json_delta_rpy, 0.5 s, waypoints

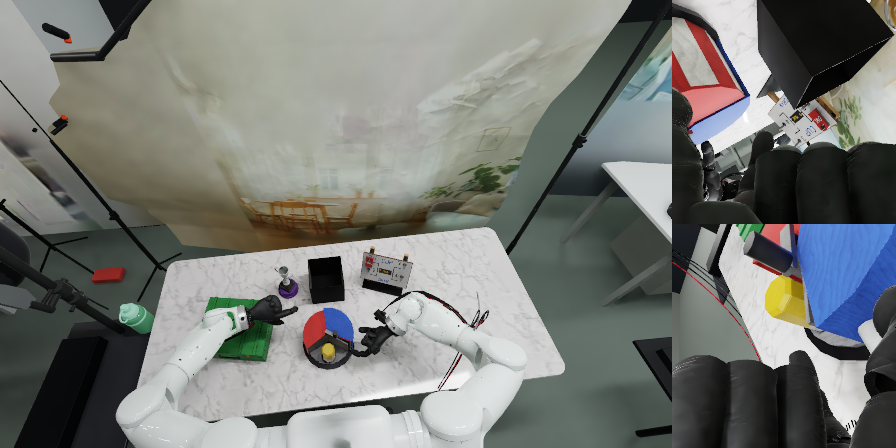R 340 -81 124, 42 65 -63, 88 -45 12, 61, tips -13 -101 206, -10 -178 205, -9 -122 125, 3 -126 100, 12 -120 79. L 450 162 174, 8 -48 -87, 48 -75 46, 62, tips -41 102 222, -32 174 205, -22 124 120, -8 125 110, 5 126 101. Camera -46 -7 1296, 62 -4 -78, -10 -99 -3

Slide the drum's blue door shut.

{"right": {"position": {"x": 0.8, "y": -2.4, "z": -12.4}, "rotation": {"roll": 0.2, "pitch": 0.1, "yaw": 2.5}, "grip": 0.66, "index": {"index_x": 0.0, "index_y": 0.1, "index_z": 0.0}}, "left": {"position": {"x": 0.2, "y": 0.0, "z": 0.2}, "rotation": {"roll": 0.0, "pitch": -0.1, "yaw": 0.0}, "grip": 0.68, "thumb": {"thumb_x": 0.8, "thumb_y": 0.7, "thumb_z": 0.0}, "index": {"index_x": 0.6, "index_y": -0.6, "index_z": -0.1}}}
